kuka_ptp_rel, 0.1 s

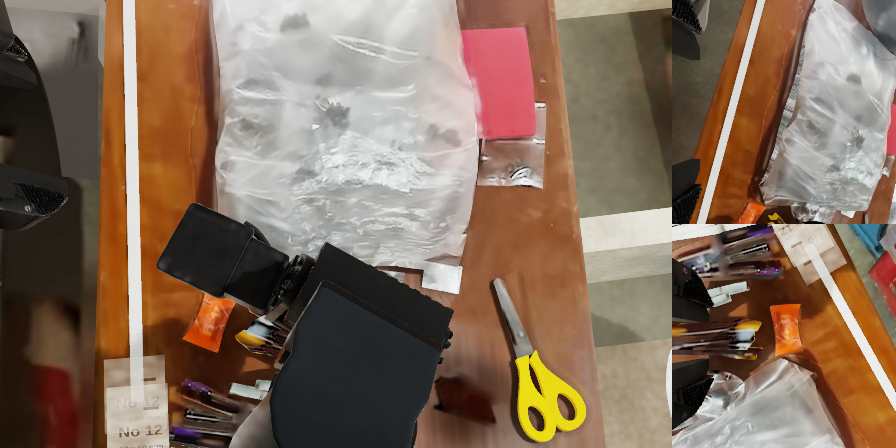R joints -19 -4 57 -94 56 77 72, 332 19 19, 7 19 -98, 94 -34 0, 33. L joints -24 48 -34 -98 6 42 -54, 463 227 91, 22 -47 -85, -91 -42 0, 82. Camera 187 -21 917, 27 3 -96, 11 -99 0

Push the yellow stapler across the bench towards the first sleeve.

R: PTP_REL {A1 -0.13, A2 -0.03, A3 0.20, A4 -0.20, A5 0.30, A6 0.36, A7 0.40}
R: GRIP(47.3)
